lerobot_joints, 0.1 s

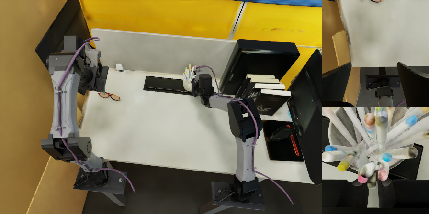R joints 22 128 82 15 4 2, 550 -101 53, 83 25 -50, 29 -96 1, 12. L joints 10 86 110 -86 5 11, 280 353 317, 47 0 -88, -3 -100 -1, 87. Camera -189 46 957, 54 3 -84, 10 -99 3
{"right_j1.pos": 21.9, "right_j2.pos": 127.6, "right_j3.pos": 82.2, "right_j4.pos": 15.2, "right_j5.pos": 4.5, "right_j6.pos": 2.2, "right_grip.pos": 14, "left_j1.pos": 10.0, "left_j2.pos": 85.7, "left_j3.pos": 110.1, "left_j4.pos": -86.4, "left_j5.pos": 4.7, "left_j6.pos": 10.8, "left_grip.pos": 100}

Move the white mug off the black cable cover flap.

{"right_j1.pos": 21.8, "right_j2.pos": 123.4, "right_j3.pos": 78.8, "right_j4.pos": 18.1, "right_j5.pos": 4.5, "right_j6.pos": 2.0, "right_grip.pos": 0, "left_j1.pos": 10.0, "left_j2.pos": 85.7, "left_j3.pos": 110.1, "left_j4.pos": -86.4, "left_j5.pos": 4.7, "left_j6.pos": 10.8, "left_grip.pos": 100}
